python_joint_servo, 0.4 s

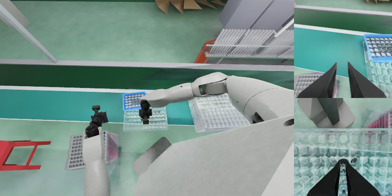R joints -35 -41 80 86 26 11 63, 379 -123 33, -27 20 -94, 59 81 0, 14. L joints 1 19 -20 -90 8 34 15, 592 118 144, 65 -39 -65, -52 -86 0, 29. Torso joints -158. Base. Head -38 63. Camera 185 10 900, 35 -27 -89, -62 -78 -1
right.servo_j([-0.604, -0.721, 1.401, 1.492, 0.454, 0.195, 1.094])
right.gripper.move(0.014)
left.servo_j([0.019, 0.328, -0.345, -1.573, 0.143, 0.597, 0.259])
left.gripper.move(0.029)
torso.move(-0.158)
base.move(0.000, 0.000, 0.000)
head.move(-0.660, 1.101)

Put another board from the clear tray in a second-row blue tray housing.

right.servo_j([-0.601, -0.714, 1.401, 1.480, 0.459, 0.198, 1.086])
right.gripper.move(0.011)
left.gripper.move(0.030)
base.move(0.000, 0.000, -0.001)
head.move(-0.660, 1.103)
